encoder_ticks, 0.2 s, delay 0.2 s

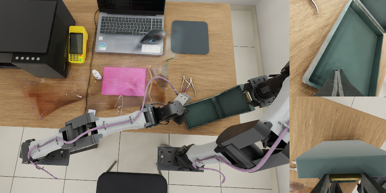R joints -42 106 100 -86 -1 29, 251 -533 188, -1 3 -100, -95 -32 0, 35. L joints -71 151 116 -2 3 -42, 208 -334 27, 20 -77 -61, -58 -60 56, 0. Camera 89 -142 808, 23 1 -97, 4 -100 0
1568,3255,3184,1075,2038,2383,35,1235,3770,3363,2025,2083,1565,0

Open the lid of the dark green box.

1567,3266,3195,1083,2052,2364,32,1234,3772,3365,2001,2080,1565,0
